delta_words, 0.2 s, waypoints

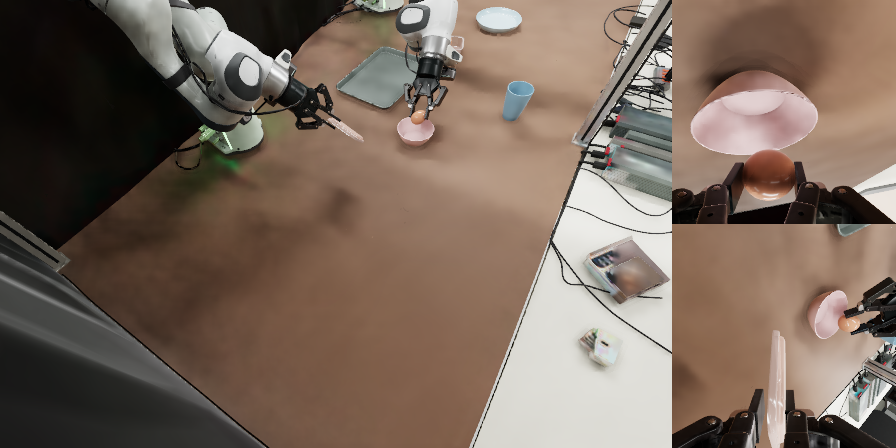R -60 658 798, 70 71 4, 61 -63 48, 20. L 206 767 935, -25 66 -71, 87 -17 -46, 45. Camera 863, -6 82 57, 100 8 0

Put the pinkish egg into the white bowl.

R right 0 tipaway 0 close 20 L left 2 down 10 near 8 tipaway 1 tipleft 1 close 40
